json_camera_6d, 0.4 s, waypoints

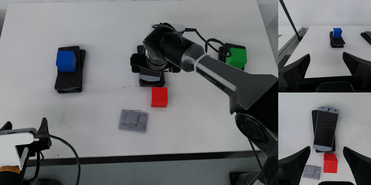R 48 -74 730, -1 16 99, 100 0 1, 93. L -299 88 636, -9 -67 73, 99 -10 2, 94. Camera 728, 1 -40 -92
{"right": {"position": [0.048, -0.074, 0.730], "rotation": [-0.003, -0.987, 0.163, 1.000, -0.002, 0.010], "gripper": 0.093}, "left": {"position": [-0.299, 0.088, 0.636], "rotation": [-0.060, -0.731, -0.680, 0.994, -0.103, 0.022], "gripper": 0.094}}

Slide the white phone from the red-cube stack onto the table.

{"right": {"position": [0.041, -0.118, 0.744], "rotation": [-0.015, -0.986, 0.166, 1.000, -0.011, 0.027], "gripper": 0.094}, "left": {"position": [-0.299, 0.088, 0.636], "rotation": [-0.060, -0.731, -0.680, 0.994, -0.103, 0.022], "gripper": 0.094}}
